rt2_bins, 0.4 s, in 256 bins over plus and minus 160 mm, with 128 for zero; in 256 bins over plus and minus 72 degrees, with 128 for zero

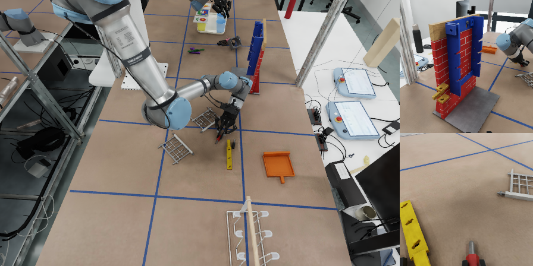R 483 -467 17, -37 -67 -64, -87 48 -1, 16. L 498 282 276, 41 -76 -50, -88 -47 0, 21. Camera 403 -1124 972, -2 58 -82, 100 6 1

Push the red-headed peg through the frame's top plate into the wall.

0 128 128 161 128 128 128 254 128 128 128 128 128 128 195
